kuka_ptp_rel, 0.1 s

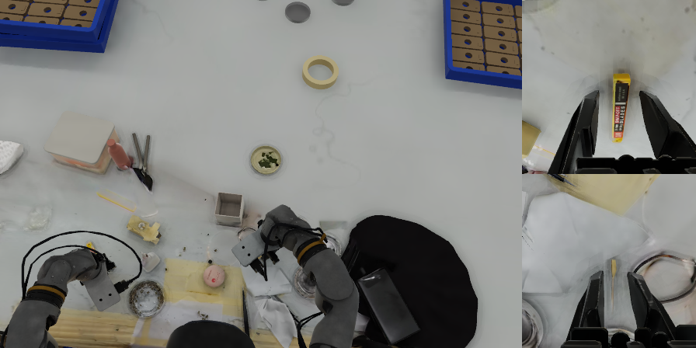R joints -73 -25 76 42 5 -12 73, 294 -34 19, -18 18 -97, 74 67 -1, 22. L joints -20 85 -31 12 39 -46 -51, 211 328 14, 11 8 -99, -61 79 0, 36. Camera 39 -40 1030, 42 2 -91, 11 -99 2

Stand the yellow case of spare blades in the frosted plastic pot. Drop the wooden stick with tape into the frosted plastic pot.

R: PTP_REL {A1 0.15, A2 0.17, A3 0.07, A4 0.24, A5 -0.10, A6 -0.14, A7 -0.17}
R: GRIP(21.3)
L: PTP_REL {A1 -0.11, A2 -0.07, A3 -0.03, A4 -0.01, A5 -0.04, A6 0.03, A7 -0.13}
L: GRIP(35.3)
